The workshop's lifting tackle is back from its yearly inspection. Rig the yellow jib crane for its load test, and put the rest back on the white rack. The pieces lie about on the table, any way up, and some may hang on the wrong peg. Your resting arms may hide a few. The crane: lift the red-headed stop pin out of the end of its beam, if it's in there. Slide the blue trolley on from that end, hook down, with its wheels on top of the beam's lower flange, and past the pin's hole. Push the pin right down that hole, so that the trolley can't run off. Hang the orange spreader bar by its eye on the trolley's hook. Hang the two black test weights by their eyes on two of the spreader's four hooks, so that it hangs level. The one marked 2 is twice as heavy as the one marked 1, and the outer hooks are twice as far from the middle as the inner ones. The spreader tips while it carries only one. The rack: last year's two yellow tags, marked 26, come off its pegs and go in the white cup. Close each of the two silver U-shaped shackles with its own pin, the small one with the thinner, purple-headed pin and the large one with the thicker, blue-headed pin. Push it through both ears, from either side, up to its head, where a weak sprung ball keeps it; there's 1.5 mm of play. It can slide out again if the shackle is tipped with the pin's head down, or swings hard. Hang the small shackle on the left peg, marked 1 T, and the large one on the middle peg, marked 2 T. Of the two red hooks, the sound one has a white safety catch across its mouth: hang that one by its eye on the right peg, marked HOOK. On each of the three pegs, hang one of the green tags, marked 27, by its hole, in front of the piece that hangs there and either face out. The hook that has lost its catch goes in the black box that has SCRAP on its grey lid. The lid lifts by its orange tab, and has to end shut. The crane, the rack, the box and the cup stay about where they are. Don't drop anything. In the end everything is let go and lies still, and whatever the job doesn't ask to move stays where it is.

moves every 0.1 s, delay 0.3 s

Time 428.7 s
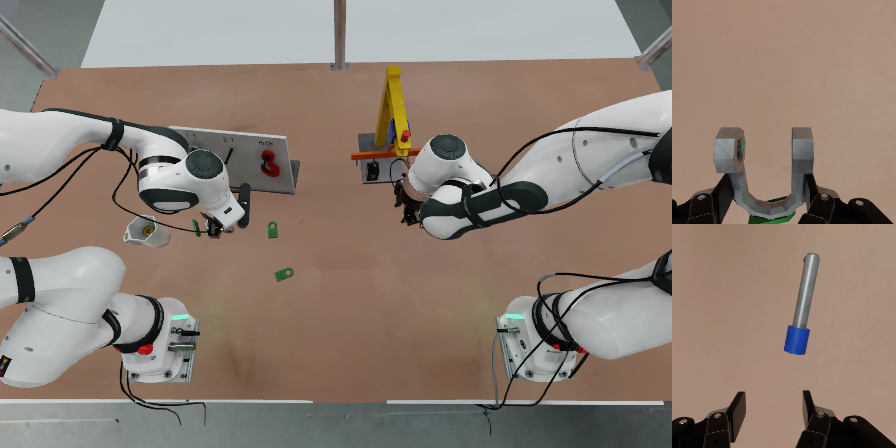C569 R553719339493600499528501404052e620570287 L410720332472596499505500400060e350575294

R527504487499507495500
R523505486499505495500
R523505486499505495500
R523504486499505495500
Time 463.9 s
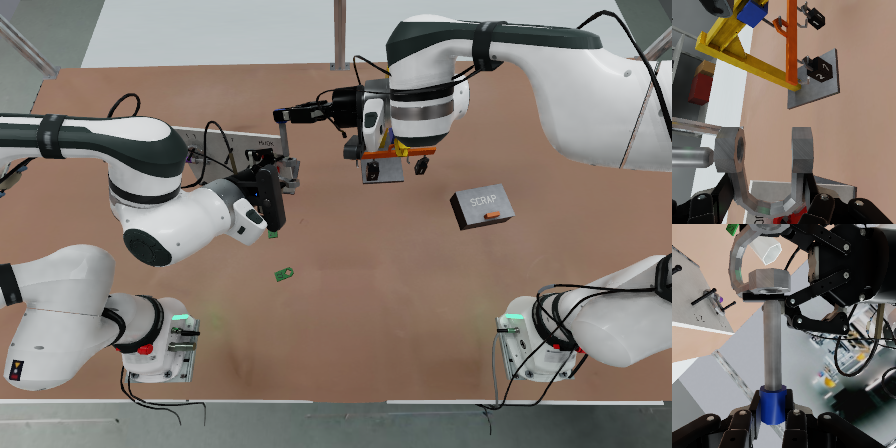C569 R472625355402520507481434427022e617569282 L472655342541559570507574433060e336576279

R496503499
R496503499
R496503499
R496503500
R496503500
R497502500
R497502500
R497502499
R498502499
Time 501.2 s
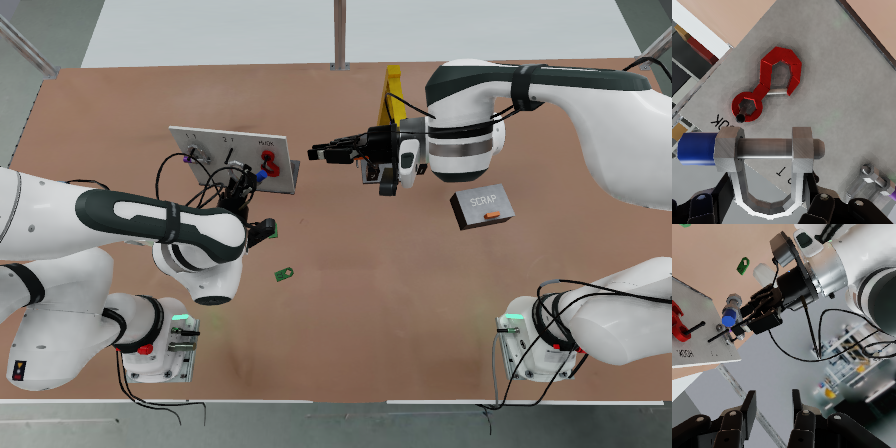C569 R489636340403524505480435426034e627564268 L437678355497523597421559483060e374564272

R499501502 L479509509512503523490
R499501502 L481509508512503522490
R499501502 L482507508513503521490
R499502501 L483506507512503518490
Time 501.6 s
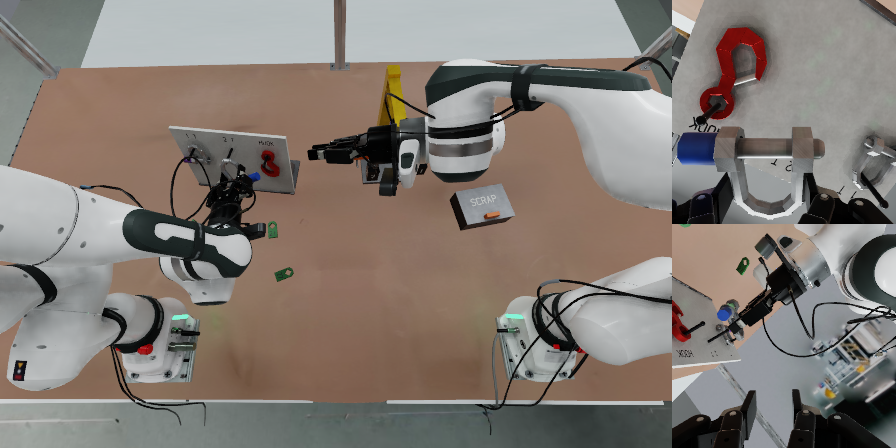C569 R489636340403524505480435426034e627564268 L432680358499509600409541495060e387564271

R499502501 L484507507512504519490
R499502501 L485508506513504519490
R499502501 L485507506512504518490
R499502501 L486508505512504518490
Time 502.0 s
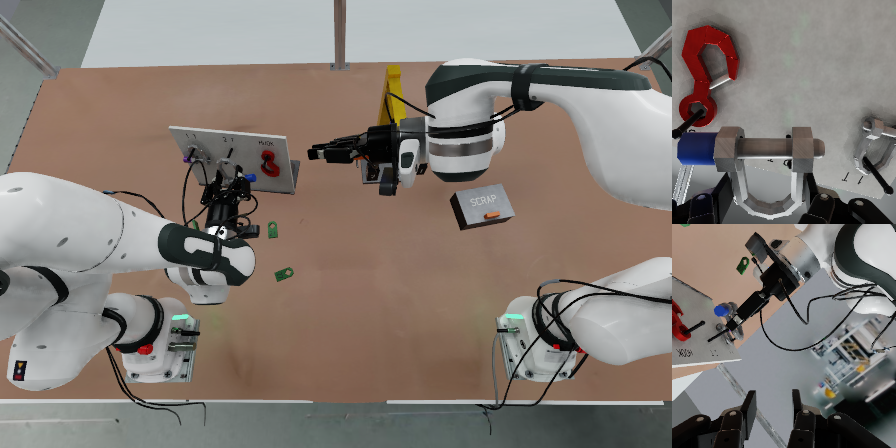C569 R489636340403524505480435426034e627564268 L429681360502499600404528502060e400567270

R499502501 L488508505512504517490
R499502501 L490506505511503515490
R499502501 L492506504509503513490
R499502501 L493505504507502511490
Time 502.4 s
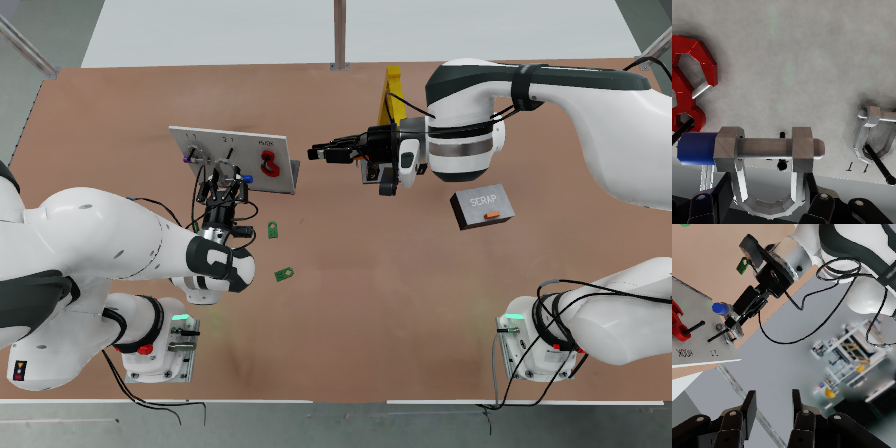C569 R489636340403524505480435426034e627564268 L427682361507490599401513509060e412571269

R499502501 L493503503506501509490
R499502501 L492501502505500506490
R499502501 L492500502504500505490
L492500501504500504490
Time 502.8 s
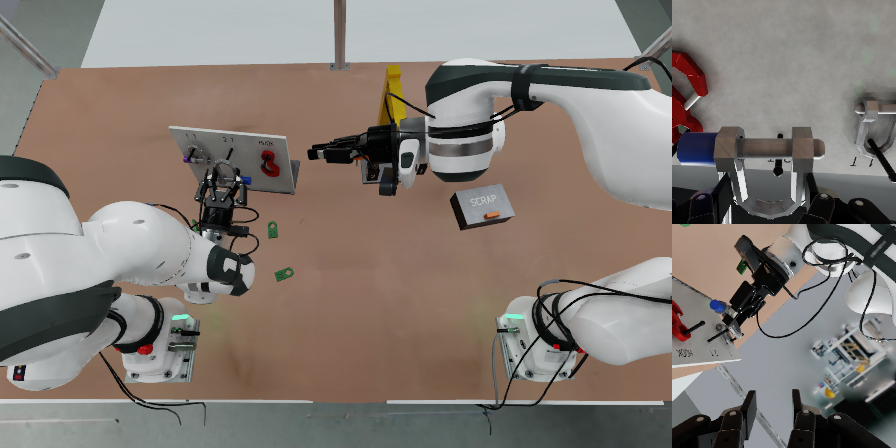C569 R489636340403524505480435426034e627564268 L427683361511486598401505512060e421576269

L492500501503499504490
L491500501503499504490
L491500501503499504490
L491501501503499504490
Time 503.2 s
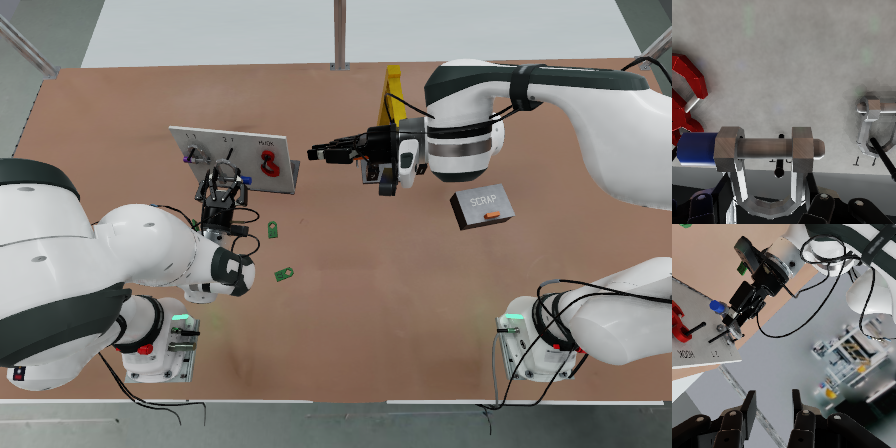C569 R489637340403524505480435427034e626564268 L427683361512484598401504513060e423577268

L491500501503499504490
L491500501503499504490
L491501501503499504490
L491501501503499504490
L491501501503499504490
L491501501503499504490
L491501501503499504490
L491501501503499504490
L492501501502499503490
L493500501
L495499501
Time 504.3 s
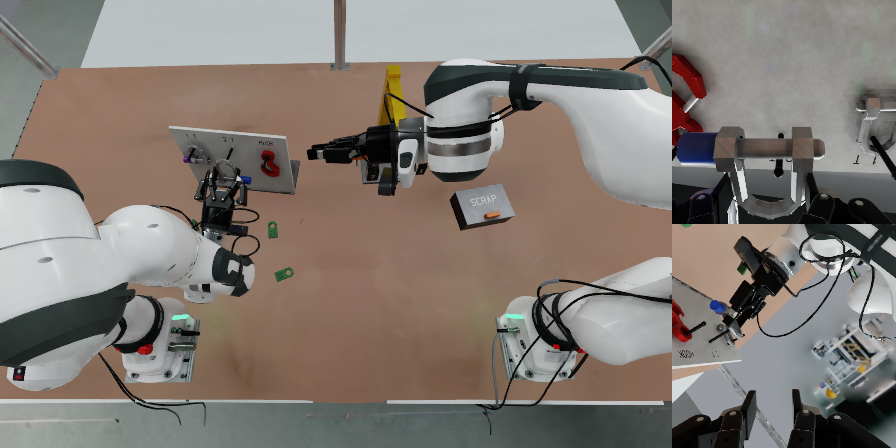C569 R489637341403524506480435427034e626564268 L427683362513483598401502513060e424578268

L496498500
L496498500
L496498500
L496498501
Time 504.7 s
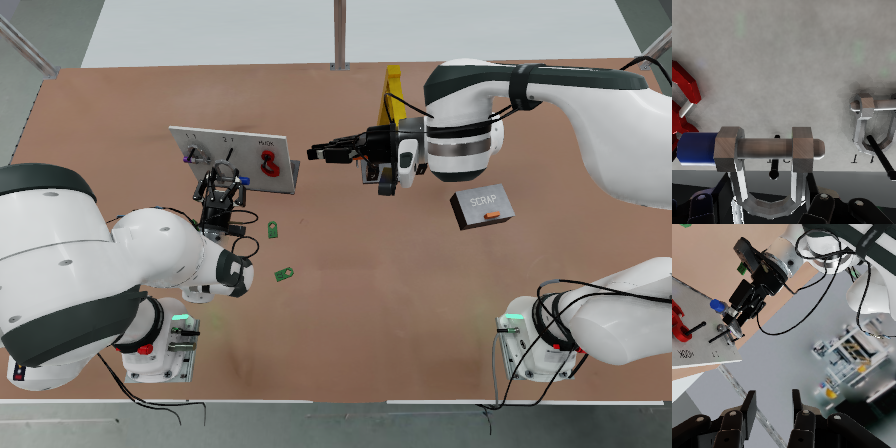C569 R489637341403524506480435427034e626564268 L426684362514483598401499514060e426579268

L496498501
L496498501
L496498501
L496498501
L496498501
L496498500
L497498500
L498498499
L499498499
L499498499
